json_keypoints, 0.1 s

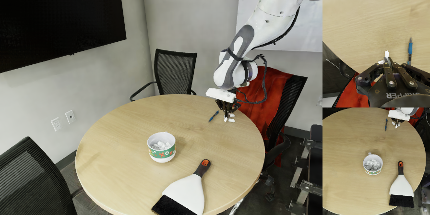R 535 -267 48, -4 -5 -100, 97 -22 -2, 7. Camera 311 581 587, 53 -69 -48, -82 -57 -10
{"arm": {"points": [539.5, -261.2, 168.3, 521.8, -263.9, 48.8, 548.6, -270.0, 48.2]}}

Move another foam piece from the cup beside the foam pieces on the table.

{"arm": {"points": [549.3, -269.3, 151.6, 538.1, -271.3, 31.8, 557.6, -275.9, 31.7]}}
